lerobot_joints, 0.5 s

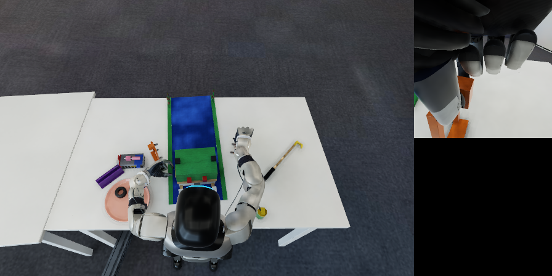R joints -68 -33 76 49 -10 28 18, 452 -170 99, 0 -2 -100, -99 14 0, 17, tips -10 -83 123, -12 -112 123, -1 -83 78, 13 -85 73, 29 -88 66. L joints -7 26 8 26 15 -23 -43, 296 134 50, -7 -96 -27, 100 -7 0, 24, tips 21 72 133, 19 108 132, 19 80 82, 32 83 74, 44 86 63. Camera -161 -29 1119, 51 1 -86, 5 -100 2
{"right_j1.pos": -67.6, "right_j2.pos": -32.7, "right_j3.pos": 75.7, "right_j4.pos": 49.4, "right_j5.pos": -10.1, "right_j6.pos": 28.2, "right_j7.pos": 18.5, "right_grip.pos": 20, "right_thumb_x.pos": -10.2, "right_thumb_y.pos": -82.6, "right_thumb_z.pos": 122.8, "right_index_x.pos": -11.9, "right_index_y.pos": -112.4, "right_index_z.pos": 122.6, "right_middle_x.pos": -1.3, "right_middle_y.pos": -82.5, "right_middle_z.pos": 78.0, "right_ring_x.pos": 13.1, "right_ring_y.pos": -84.5, "right_ring_z.pos": 73.4, "right_little_x.pos": 28.5, "right_little_y.pos": -88.1, "right_little_z.pos": 66.2, "left_j1.pos": -6.9, "left_j2.pos": 26.4, "left_j3.pos": 7.7, "left_j4.pos": 26.5, "left_j5.pos": 15.0, "left_j6.pos": -22.9, "left_j7.pos": -43.4, "left_grip.pos": 28, "left_thumb_x.pos": 20.8, "left_thumb_y.pos": 71.6, "left_thumb_z.pos": 133.1, "left_index_x.pos": 19.0, "left_index_y.pos": 108.5, "left_index_z.pos": 131.5, "left_middle_x.pos": 19.5, "left_middle_y.pos": 80.0, "left_middle_z.pos": 82.4, "left_ring_x.pos": 32.1, "left_ring_y.pos": 82.6, "left_ring_z.pos": 74.4, "left_little_x.pos": 44.3, "left_little_y.pos": 85.6, "left_little_z.pos": 63.1}

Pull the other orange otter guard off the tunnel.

{"right_j1.pos": -67.8, "right_j2.pos": -32.7, "right_j3.pos": 75.8, "right_j4.pos": 49.4, "right_j5.pos": -10.0, "right_j6.pos": 28.1, "right_j7.pos": 18.5, "right_grip.pos": 0, "right_thumb_x.pos": -10.3, "right_thumb_y.pos": -82.4, "right_thumb_z.pos": 122.9, "right_index_x.pos": -11.9, "right_index_y.pos": -112.5, "right_index_z.pos": 122.6, "right_middle_x.pos": -1.3, "right_middle_y.pos": -82.5, "right_middle_z.pos": 78.0, "right_ring_x.pos": 13.1, "right_ring_y.pos": -84.5, "right_ring_z.pos": 73.4, "right_little_x.pos": 28.5, "right_little_y.pos": -88.1, "right_little_z.pos": 66.2, "left_j1.pos": -6.9, "left_j2.pos": 26.4, "left_j3.pos": 7.7, "left_j4.pos": 26.5, "left_j5.pos": 15.0, "left_j6.pos": -22.9, "left_j7.pos": -43.4, "left_grip.pos": 29, "left_thumb_x.pos": 21.0, "left_thumb_y.pos": 72.4, "left_thumb_z.pos": 132.8, "left_index_x.pos": 19.0, "left_index_y.pos": 108.1, "left_index_z.pos": 131.4, "left_middle_x.pos": 19.5, "left_middle_y.pos": 80.0, "left_middle_z.pos": 82.4, "left_ring_x.pos": 32.1, "left_ring_y.pos": 82.6, "left_ring_z.pos": 74.4, "left_little_x.pos": 44.3, "left_little_y.pos": 85.6, "left_little_z.pos": 63.1}
